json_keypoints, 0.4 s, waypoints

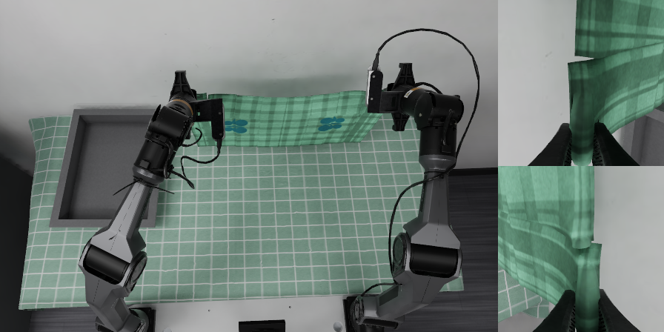R 474 -348 331, 66 -1 -75, 75 -1 66, 12. L 476 121 339, 71 -1 -70, -70 3 -71, 11. Camera 13 3 1046, 38 -2 -93, -5 -100 0
{"right": {"points": [394.3, -346.2, 420.6, 462.2, -347.7, 320.5, 485.8, -347.9, 341.4]}, "left": {"points": [390.6, 122.4, 423.8, 464.9, 121.1, 328.2, 486.9, 120.2, 350.5]}}

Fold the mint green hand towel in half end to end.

{"right": {"points": [382.8, -347.6, 437.8, 457.5, -349.9, 343.4, 472.1, -350.0, 357.0]}, "left": {"points": [386.7, 123.4, 433.7, 468.1, 123.2, 344.9, 481.6, 122.9, 359.6]}}
